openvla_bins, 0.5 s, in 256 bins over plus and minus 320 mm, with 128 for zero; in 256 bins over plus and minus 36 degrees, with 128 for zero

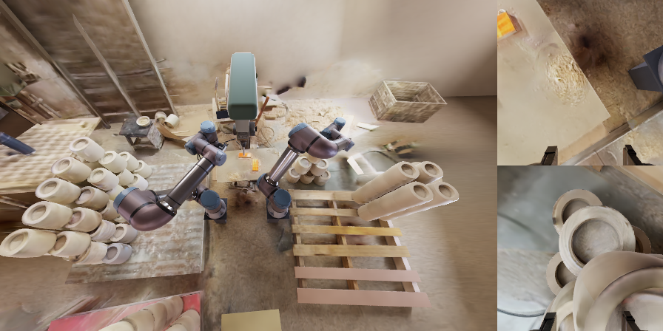R 654 -158 1416, 0 51 86, -86 44 -26, 60. L -218 -48 1118, -1 51 86, -47 76 -45, 61. Camera 1534, 0 -51 -86

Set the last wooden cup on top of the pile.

128 124 121 128 128 128 175 128 128 128 128 128 128 175
